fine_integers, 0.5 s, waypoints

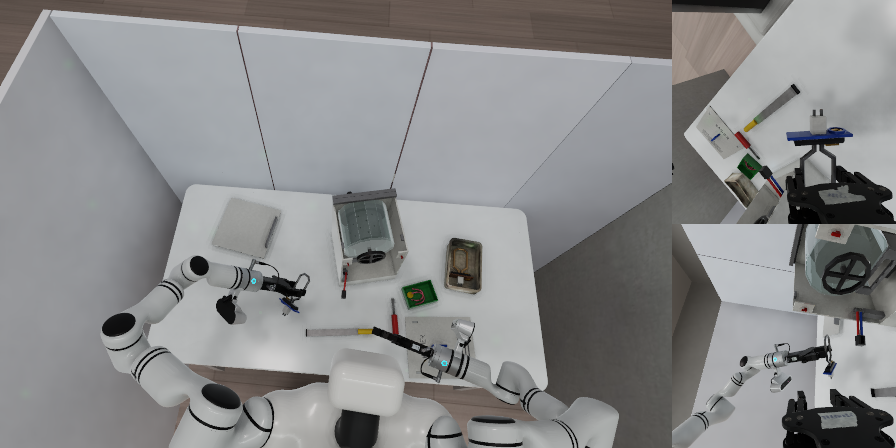R 219 -68 226, 29 95 -8, 15 -13 -98, 36. L 337 164 127, 14 -69 -71, 53 66 -54, 48. Camera 34 44 1269, 41 2 -91, 9 -100 2
21917,-6755,22605,-16608,918,-3683,3552,33731,16370,12690,6567,25512,-9728,4817

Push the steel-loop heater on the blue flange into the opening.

21982,-6729,22584,-16613,947,-3689,3612,31157,10121,18702,-2086,19892,-16826,372
